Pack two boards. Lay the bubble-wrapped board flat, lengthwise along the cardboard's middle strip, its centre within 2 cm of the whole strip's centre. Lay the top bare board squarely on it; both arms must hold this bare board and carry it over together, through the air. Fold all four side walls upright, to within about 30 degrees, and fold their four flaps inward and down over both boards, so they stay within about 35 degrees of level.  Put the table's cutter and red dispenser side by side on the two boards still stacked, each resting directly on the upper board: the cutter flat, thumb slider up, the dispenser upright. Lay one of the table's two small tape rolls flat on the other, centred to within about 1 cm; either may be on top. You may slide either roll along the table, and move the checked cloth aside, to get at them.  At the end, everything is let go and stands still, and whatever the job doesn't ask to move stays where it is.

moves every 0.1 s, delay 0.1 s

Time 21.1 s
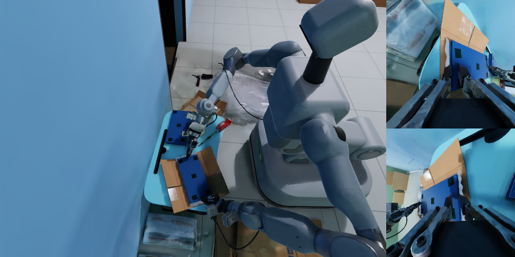C556 R494761377467565431479566572020e567692504 L512761321435566538477435572016e610645254

R505501496 L500499506
R504500497 L501499504
R503500499 L501499503
R502500501 L501499501
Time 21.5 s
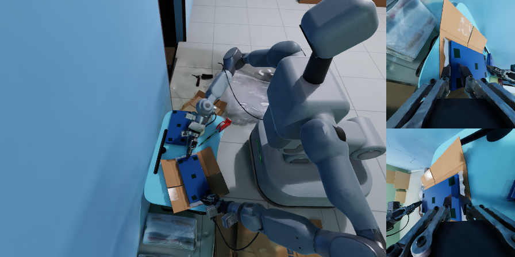C556 R494761377469564430478567571020e567691504 L511761321435565540478434571019e610645254

R500501502 L502500499
R500501502 L502500499
hold
hold
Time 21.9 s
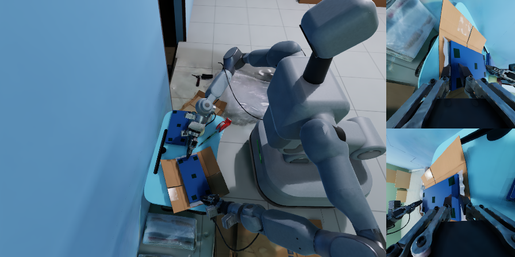C556 R495761378469564429478567570020e567691504 L512761321435564541479433571019e611644254

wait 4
R503492507 L505492497
R506484513 L510485494
R515484521507496503500 L506484503501500499512
R523487525513491505500 L500486514502501498512
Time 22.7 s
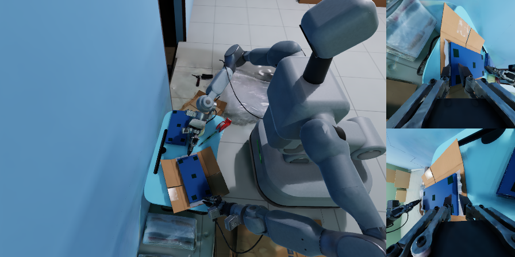C556 R497758384470567432476564573020e569687509 L515757320436565541477433571022e612641254

R531491527517488506505 L491485523503502499526
R534494530519487506505 L485486525503502500520
R537494530519486506507 L484487530504503500531
R535494531519486507505e499470514 L485487530504503500521
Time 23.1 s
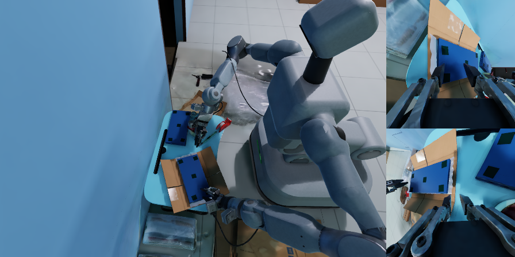C556 R510756398475582448457539582024e571677515 L511753329439565546478431569053e611643254

R535494530519486507506e496469511 L484486531504502499531
R536494531520485506500 L483485533504502499521
R533495527518487505500 L481483535504503500526
R528495523515489505500 L482484535504503499516
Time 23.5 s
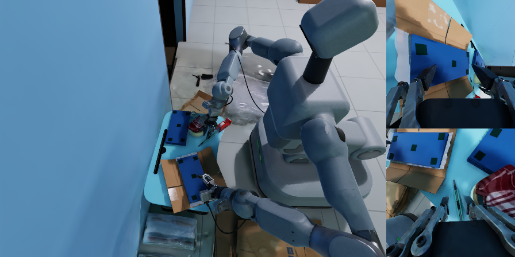C556 R522755410476591466441514580030e571668519 L507749340442564550478428566084e608648255

R521497516510492504500e492477502 L485487527503502500514
R514497510507494503500e491480500 L489489519503502500507
R506498505504497501500 L494494510
R502499500 L495496502
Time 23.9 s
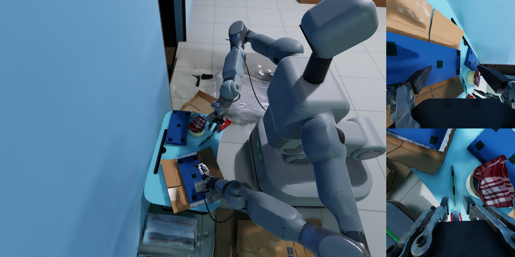C556 R530754417475594477433500574030e569662520 L502745350445563555479426564100e604654255

L497499499
L497499500
L498499500
L498498501
L498498500
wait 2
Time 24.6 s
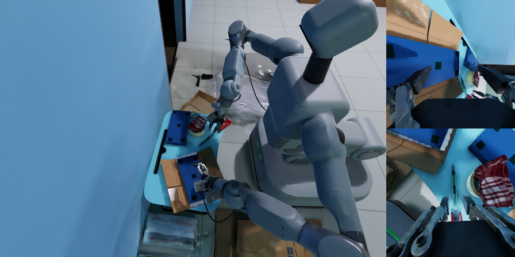C556 R530754417475594477433500574030e568661519 L502744350444563555479426564100e604654255

hold
R497509498
R494518496
R494524495
R494526495e484498489
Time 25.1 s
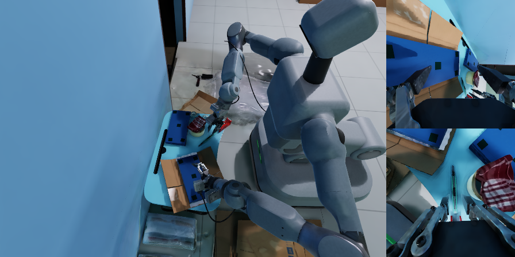C556 R528759415475594477432500574030e565663517 L502744350444562555479426564100e604654255

R495521496e482491490
R494515499
R496507500500500501471
R499503500499500500471e498496499
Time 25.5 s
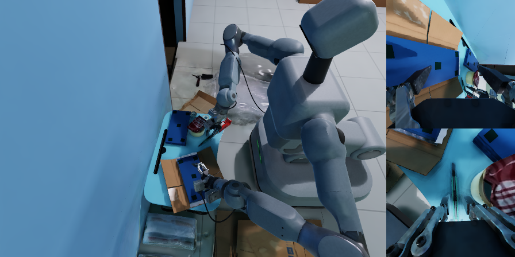C556 R526766414474594477432500574020e561662514 L502744350444562555479426564100e604654255

R501501500499500500481e498496500
R500501501500500500489
R501501500500500500489
R501501501500500500489
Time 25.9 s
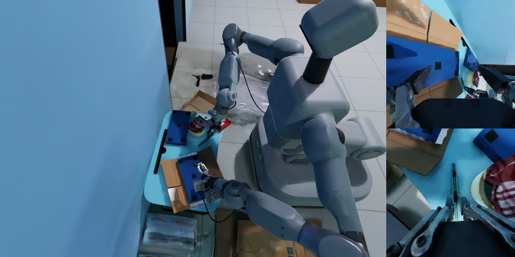C556 R526766413474594476432500574012e560660515 L502744350444562555479426564100e604654255

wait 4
R500488500
R499476501
R488458501499496501490
R480447504499493501490e502457508
R464452511499489502490e494429500
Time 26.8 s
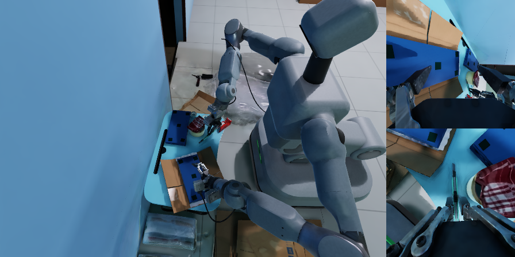C556 R524753416478594475429502571012e561650516 L502744350444562555479426564100e604654255

R453462517500484502490
R441479529502482502490
R437491530502481502490e491464486
R438502532502482501490e484476480
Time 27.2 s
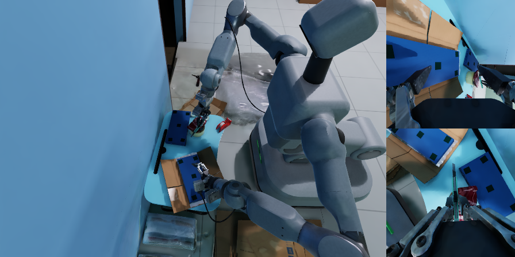C556 R506744423486594469412502547012e558630513 L502744350444562555479426564100e604654255

R436505530501482501490
R440516529501483501490
R442524528501485502490
R455530523501488500490
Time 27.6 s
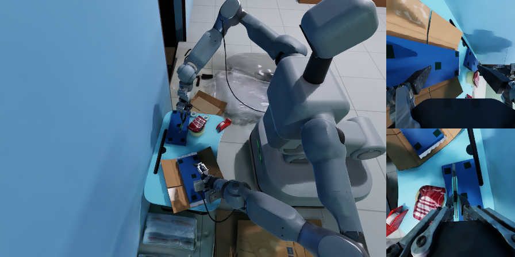C556 R486748432493594466403501524012e550626505 L502744350444562555479426564100e604654255

R463530519501490500490
R476523511500495501490
R488517506
R496507500500499500515
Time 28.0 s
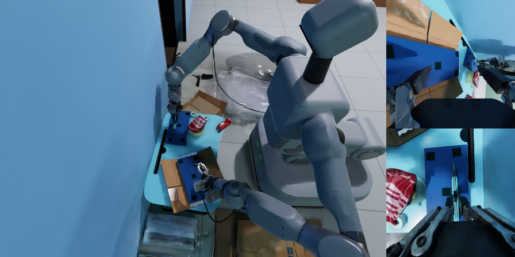C556 R475760439497594466401501512013e541634496 L502744350444562555479426564100e604654255

R498502498500499500515
R499501498500500500512
R499499498
R499498498
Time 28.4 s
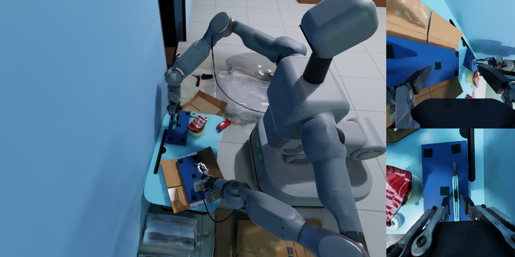C556 R475761439497594466401501512026e541634496 L502744350444562555479426564100e604654255

R499498498
R499498498
R499499498
R499499499
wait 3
R503488503
R506476506500501500500
R524470505502507499505
R542472501504511498505
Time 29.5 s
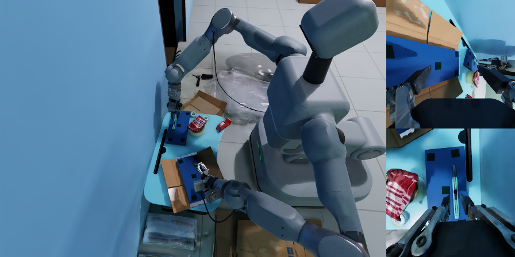C556 R477753441495595468402500518027e546629501 L502744350444562555479426564100e604654255

R559474494504512497509
R565474492504513496507
R571482492505514496511
R570488491505514497508
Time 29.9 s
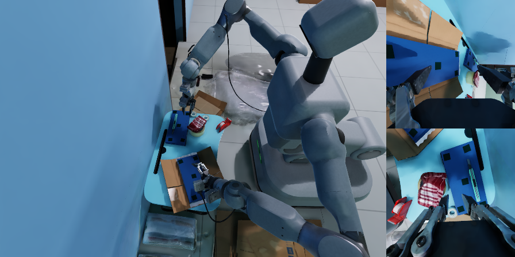C556 R500743441492597477408502540037e558620510 L502744350444562555479426564100e604654255

R573495491505514496510
R572500497506514496507e509467492
R573504498506515496508
R572505497506515496506
